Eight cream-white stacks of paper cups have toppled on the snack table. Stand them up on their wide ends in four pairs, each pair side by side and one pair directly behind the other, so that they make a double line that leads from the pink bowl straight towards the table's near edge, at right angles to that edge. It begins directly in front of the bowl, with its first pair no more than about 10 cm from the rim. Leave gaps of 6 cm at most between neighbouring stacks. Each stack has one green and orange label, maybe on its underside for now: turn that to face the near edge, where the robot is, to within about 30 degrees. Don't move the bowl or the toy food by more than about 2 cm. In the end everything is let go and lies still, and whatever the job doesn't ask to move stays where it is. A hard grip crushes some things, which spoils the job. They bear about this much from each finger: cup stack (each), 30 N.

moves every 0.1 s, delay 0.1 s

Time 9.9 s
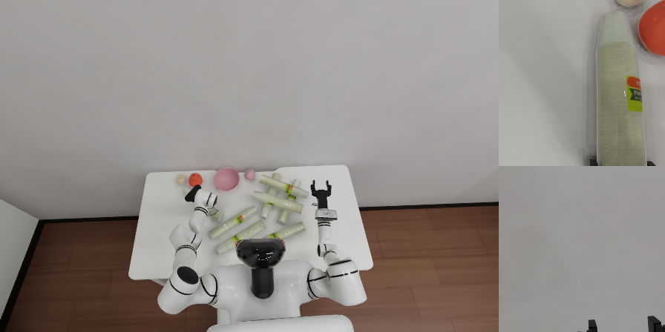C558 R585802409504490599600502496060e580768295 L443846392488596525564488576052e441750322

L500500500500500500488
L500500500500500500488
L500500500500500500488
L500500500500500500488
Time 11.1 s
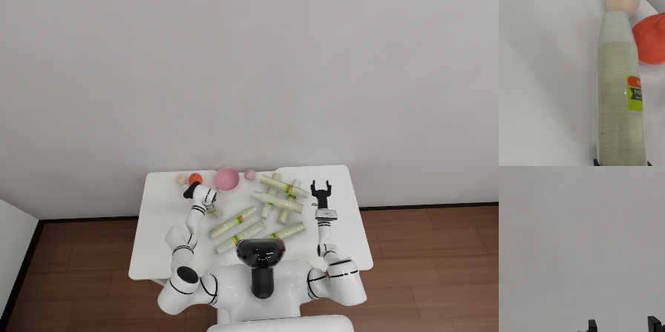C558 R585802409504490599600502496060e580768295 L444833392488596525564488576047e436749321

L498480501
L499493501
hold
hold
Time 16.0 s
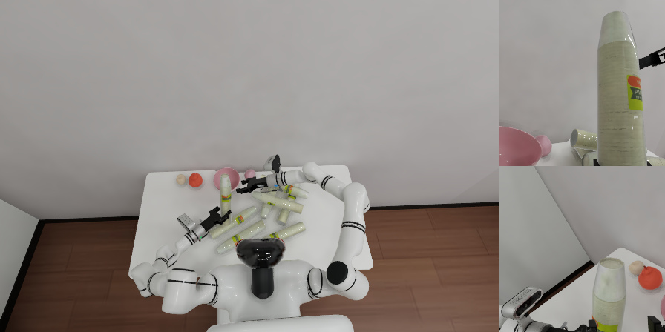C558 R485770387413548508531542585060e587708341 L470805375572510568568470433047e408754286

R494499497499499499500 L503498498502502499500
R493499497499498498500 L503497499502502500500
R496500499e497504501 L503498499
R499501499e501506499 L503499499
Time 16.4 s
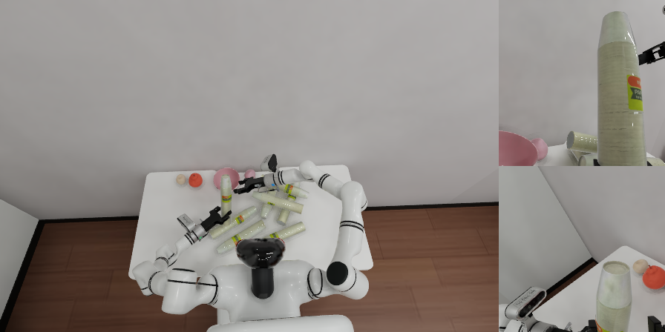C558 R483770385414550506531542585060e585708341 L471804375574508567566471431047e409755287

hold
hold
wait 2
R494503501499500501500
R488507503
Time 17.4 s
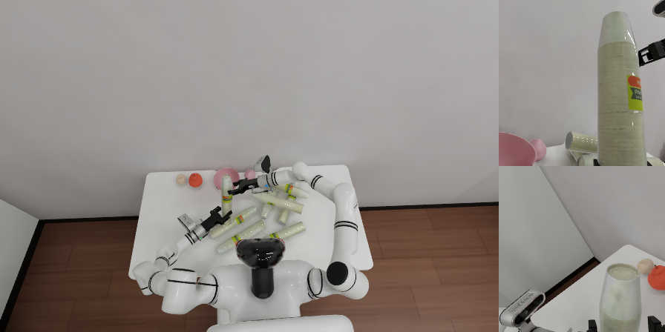C558 R476774386413549505530544585060e579713343 L472804375574508567566471431047e409755288

R490507502
R492506502e493510500
R494505501e495509500
R495502501
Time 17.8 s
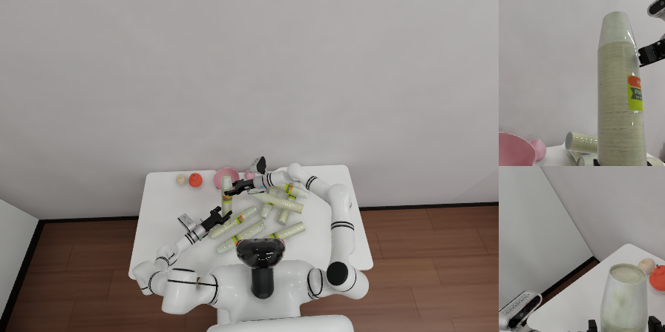C558 R472776386413550506530543585060e576716343 L472804375574508567566471431047e409755288

R495503501
R495503502
R493502501
R496501501
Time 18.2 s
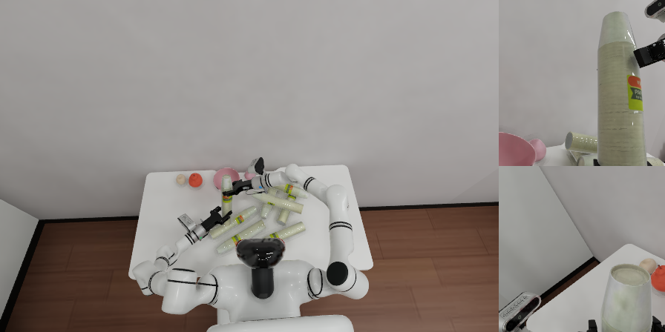C558 R470778387413549506530544585060e574718343 L472804375574508567566471431047e409755288

R498500501500500501494
R500500502501500501494
R500500500500500500488
R500500500500500500488
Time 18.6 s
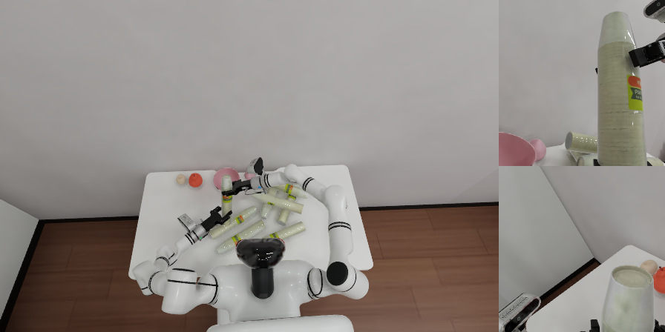C558 R470778387413549506530544585052e573718343 L472804375574508567566471431047e409755288

R500500499500500500488
R500500499500500500488
R500500499500500500488
R499500499500500500494
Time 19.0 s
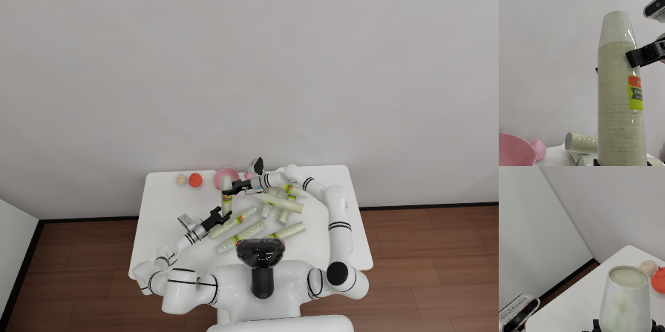C558 R470778387413549506530543585049e573718343 L472804375574508567566471431047e409755288

R499500499500500500494
R500500500500500500494
R500500500500500500504
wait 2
L500500500500500500514
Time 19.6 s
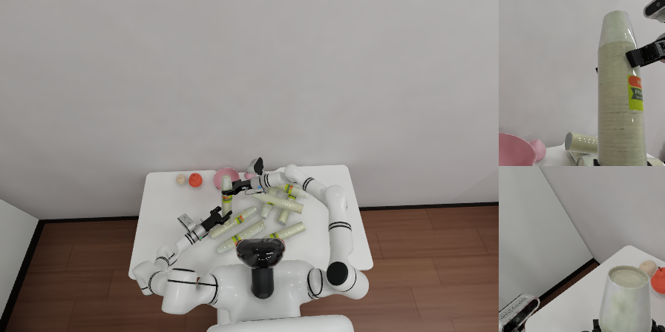C558 R470778387413549506530543585050e574718343 L472804375574508567566471431047e409755288

L500500500500500500513
L500500500500500500509
hold
hold
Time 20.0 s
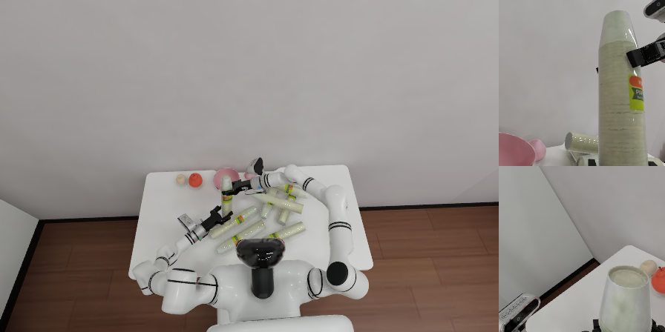C558 R470778387413549506530543585050e574718343 L472804375574508567566471431059e409755287

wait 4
L493499495
L487498490
L479499484
L476499480
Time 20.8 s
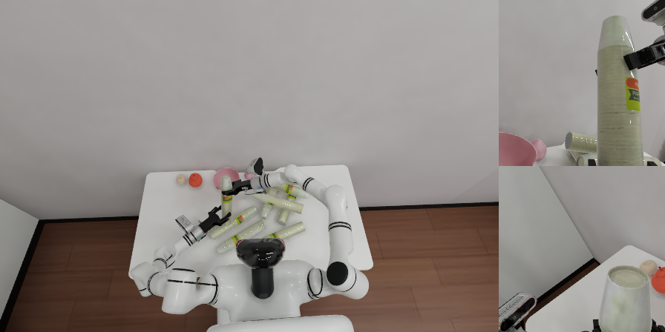C558 R470778387413549506530543585050e574718343 L468803371574508567566471430059e407754285

L476499480
L477500481
R501500502502501500500 L485502484499500503500
R501501504504503499500 L491505487499501506500
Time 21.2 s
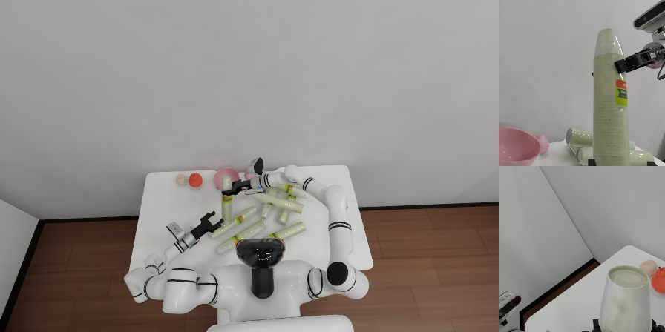C558 R469778387413549507531543585050e575718343 L460803364574509567566472431059e404751280

R503502507507505498500 L502508490498502509500
R504503509509507497500 L508511492498501512500
R505507511512508496500 L513512490497502514500
R505509511513509496500 L514515489496503516500
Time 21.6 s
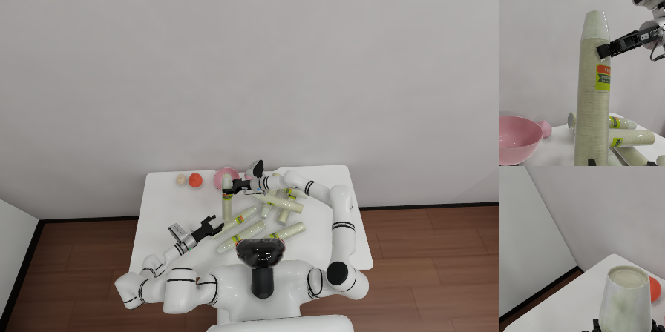C558 R470779392416550522541530586050e578717343 L463807360573523564568480430059e399745276

R507514509513509496500 L513516487496504518500
R508517507512508496500 L512517484496503519500
R508516503510508496500 L512517483496503519500
R507513500509507496500 L512516483496504518500
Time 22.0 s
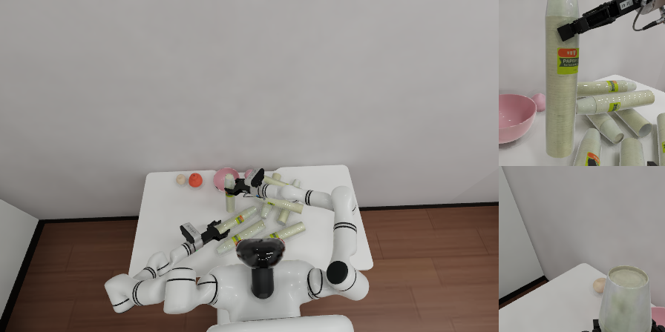C558 R474785396423548542554512583050e580718342 L469814355566546559569494428059e395739275

R505510499508505496500 L512516485496505518500
R505509499506504497500 L514516487496505518500
R503515499505503498500 L514515490496505518500
R502522499504502498500 L513513491495505517500
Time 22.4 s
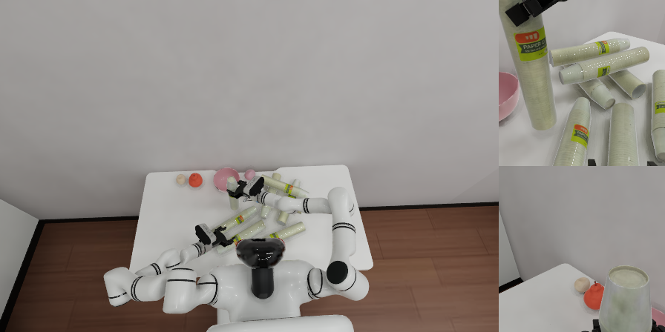C558 R476790396428547552559502580050e579722341 L475822349555567551564506423059e393736281

R502517499e502524492 L508507495497503510500
R502513501e504523491 L507505497498503507500
R500511502 L505509497496503509500
R500513500 L507506498497504508500
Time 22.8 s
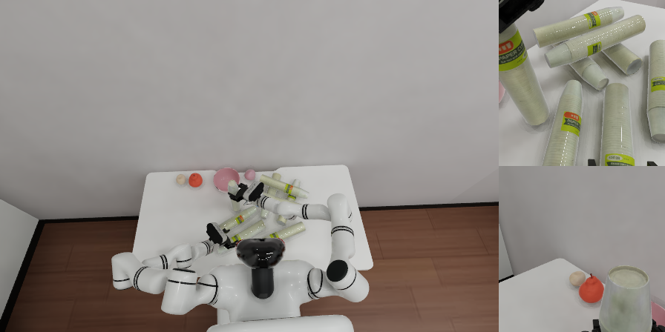C558 R477797395429547553560500580050e579730339 L477826347546577544559510420059e395736292

R499510500 L506504498498503506500
R500506501 L503504498498502504500
L504504498498503505500
L503506498497503507500e510502516
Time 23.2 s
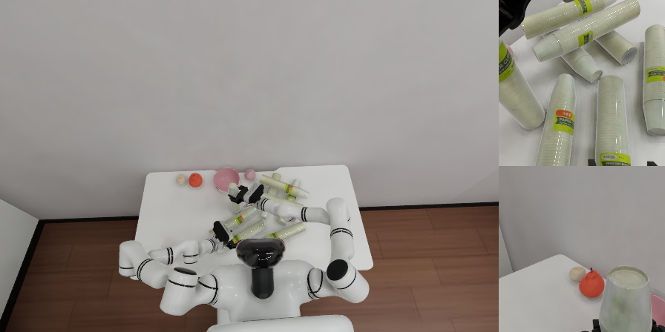C558 R477800395429547553560500580050e579734337 L479827347541582540555512418059e399735302

L505506498496503507500e512503517
Re502506497 L505505499496503506500
Re502506497 L503504501498503505500
L501502500
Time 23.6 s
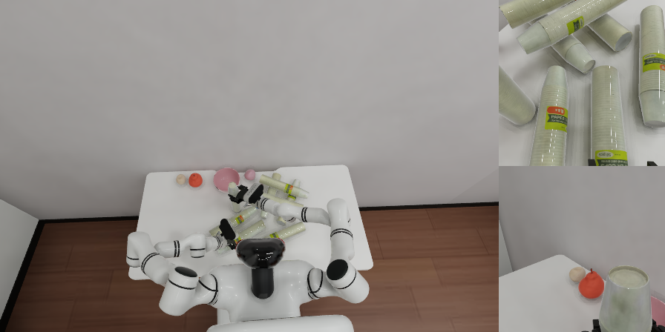C558 R477800395429547553560500580050e579735337 L480829346536587534550513414059e402735308

hold
hold
hold
hold
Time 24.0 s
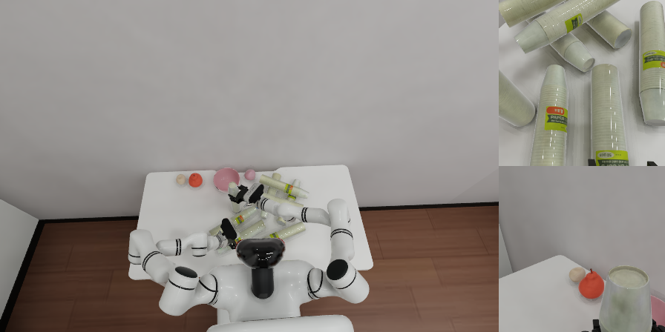C558 R476800395429547553560500580050e579735337 L480830346535587534550513414059e403735310

hold
R500500500500501500514 L502506502
R500500500500501500510 L505512505
R499500499500500500507 L508519508499499500500
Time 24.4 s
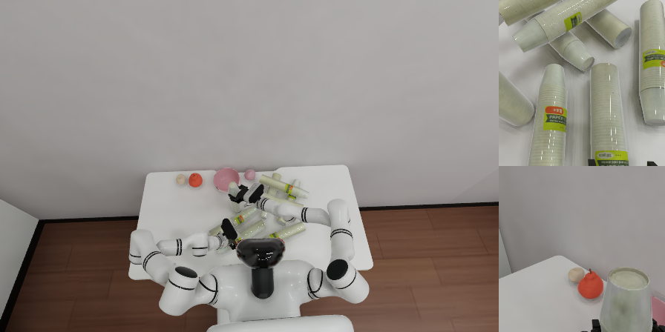C558 R477800396430547554561500579058e579735336 L481832347535588533550513414059e405737310

L510523510
R500500499 L510523509e513520496
R501499499 L509521508e512520494
R505497496 L507517506
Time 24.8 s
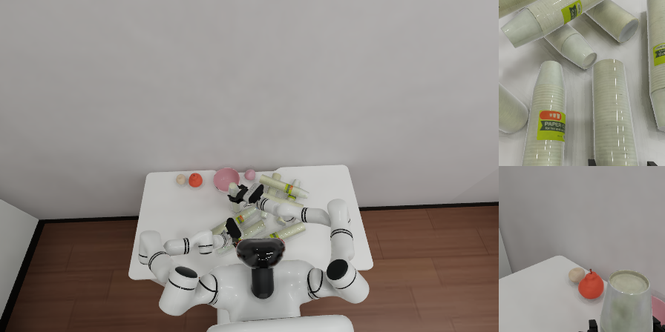C558 R476799395429547553560500580059e580735336 L485841351535588533550512414059e410743311

R509495494 L506514505
R513494492 L504510504
R515493490e519498494 L503507503
R516492489e520498493 L501503502500500500494
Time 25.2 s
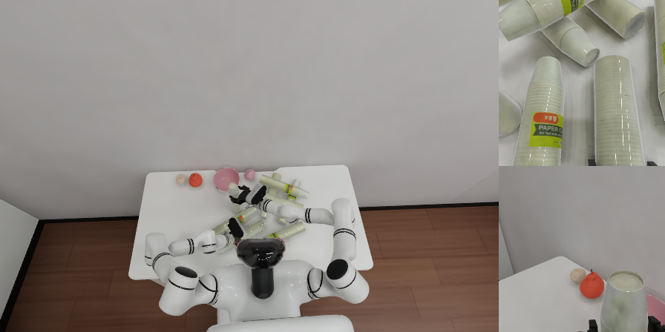C558 R481797392429547553560499580059e585733336 L487846353535588533551512415059e413747310

R516490489 L501501500500500500494e500506493
R515489491 L500500500500500500488e499506492
R515491491 L499501500499499499488
R512491492 L499501500500499500488
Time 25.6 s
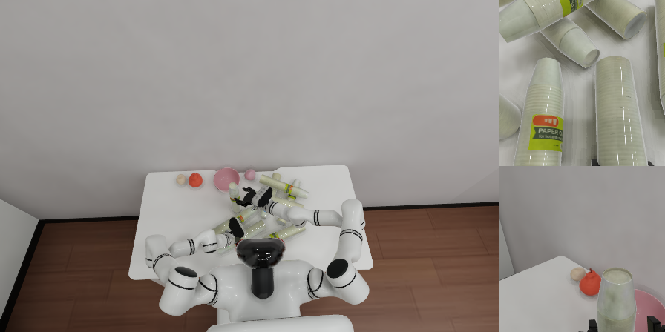C558 R486792388429546553560500580059e592731334 L487846353535588533550512414050e414748309

R510490494 L499501500500499500488
R507488497 L499493499500500500488
R505487498 L499486499500500500488
R503487498 L499477502500499500494
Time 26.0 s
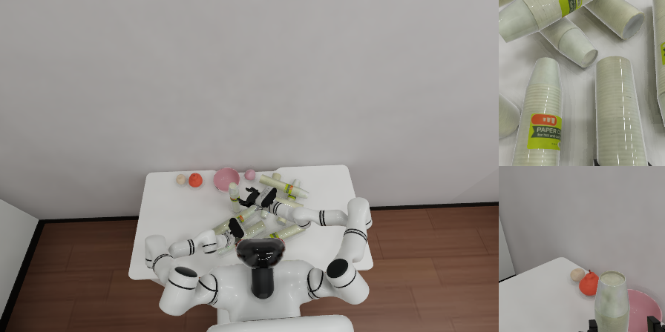C558 R489787386429546553560500580059e595727334 L487843352535588533550512414047e413747309

R503489498 L499475503500499500494
R503491499e505497498 L500478503501500500494
R502495500e504501497 L499487502501500500504
R501494501 L499489502
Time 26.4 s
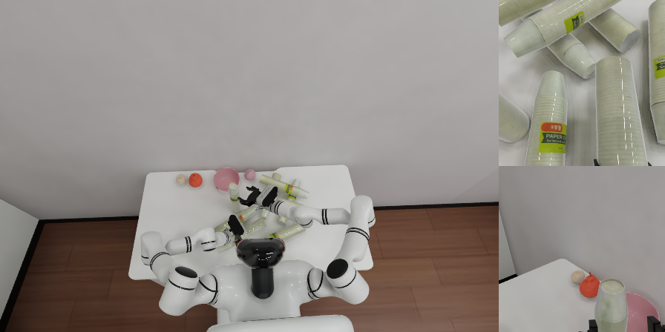C558 R490784385429547553560500580059e597724334 L487835352535588533550512414047e410743311

R501495500 L498488502
R501494501 L499488503
R501495501 L499491502
R501495502 L499492502
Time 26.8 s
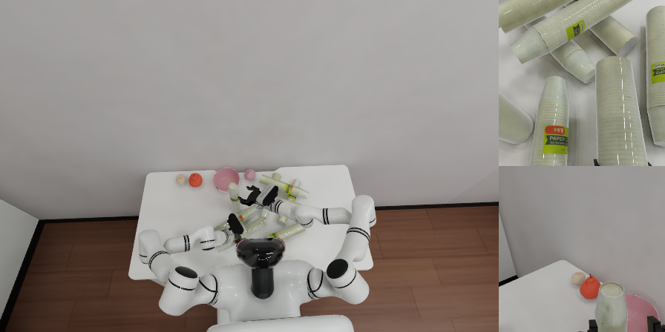C558 R490782385429547553560500580059e597723334 L487831352535588533550512414047e409741312

R500495501 L500491502
R500495501 L499491503
R500496501 L499492503
R501497502 L499496502
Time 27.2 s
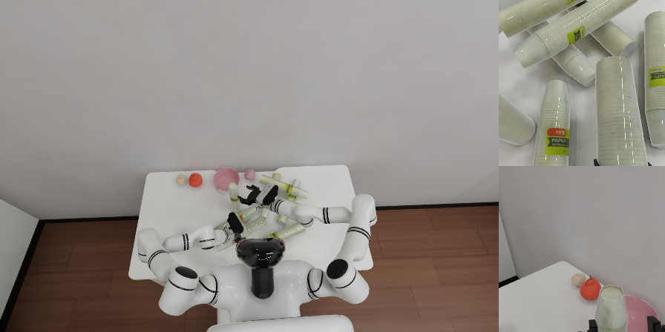C558 R490781385429547553560500580059e597721335 L487828352535588533550512414047e409740312

R501498501 L500498502
L499499502
L500499502
L500499502
L500499502
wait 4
R501500500
R501500500 L497496503500502502500
R501501500 L495492505501504504500
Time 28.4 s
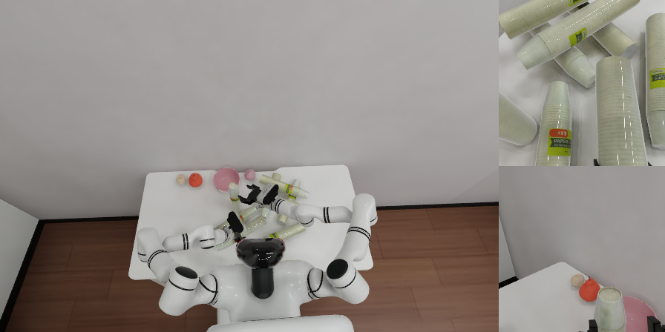C558 R490780385430547554561500580059e597721335 L487827353534588533549512414047e409738314

R501501500 L492488509503507506500
R502501501 L491485510503509508500
R502500501499500500500 L486481514503512510500
R503500502 L484479517504514511500
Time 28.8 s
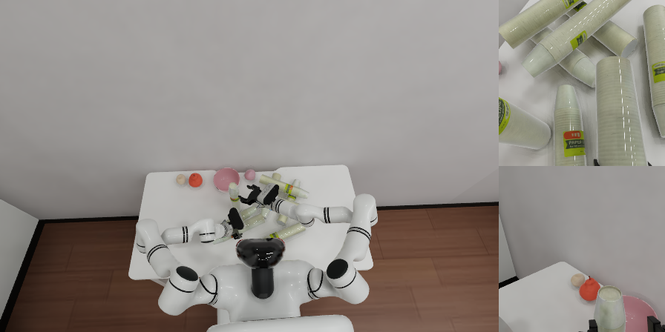C558 R491780385430547553561501579059e598721334 L482821357529590531535521409047e409729320

R502501501e502504498 L481478520505514511500
R502502500e502506497 L479480519504515511500
R502501500499501501500 L476482521504515510500
R502501501 L475482522505515509500
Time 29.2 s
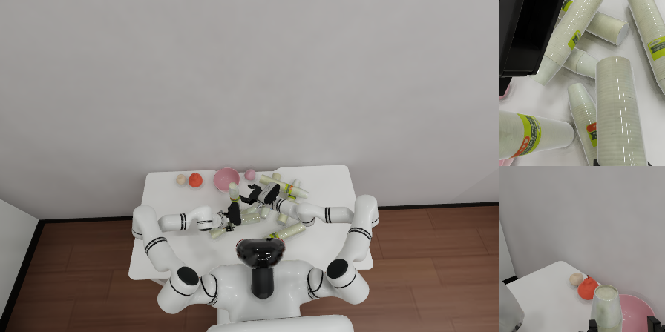C558 R492780386430547554561501579059e599721334 L474813365522592531509530405047e410714325

L473485522505515508500
R502501500 L473487521505515508500
R502501501500501500500 L472489520506515507500
R503501501 L473491519507515507500e487492489
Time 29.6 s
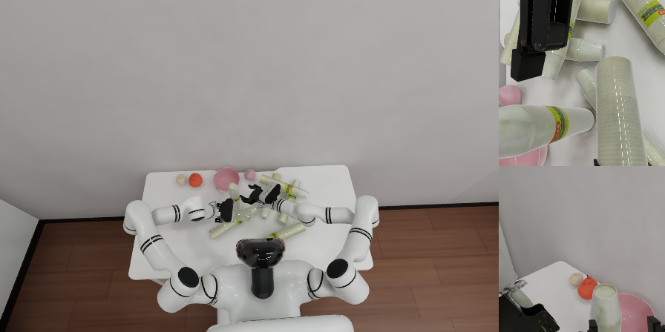C558 R493781386430547554562501579059e599722333 L464807373519592534481537409047e407704323

R502500500 L472494518508514507500e486498487
R502500500 L473498515508514506500
R502500500499501500500 L475500515509513506500
R503500500 L476502513510512507500
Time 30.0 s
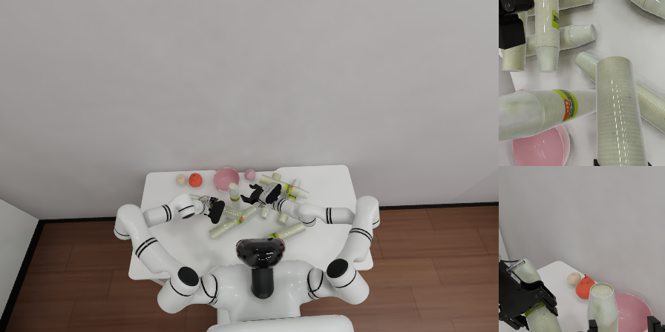C558 R493781386431547554563502578059e600722333 L453805380518589542457545422047e402703319

R502501500 L479505510510513507500
R502501501 L481507508511513507500
R502501500 L483508508512512508500e485524482
R503502501 L486509506512511509500e486528481
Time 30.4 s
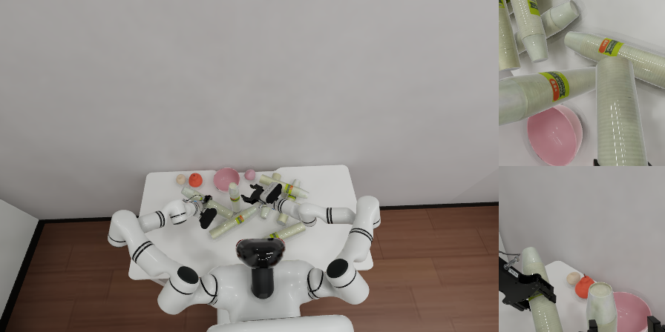C558 R494781386431548554563502578059e600722333 L445806385516583554437551441047e398707313

R503502501500501500500 L491510504512509509500
R503501501 L493510503512509510500
R503500500 L497509503511509510500
R502500500499501500500 L499508504511507511500
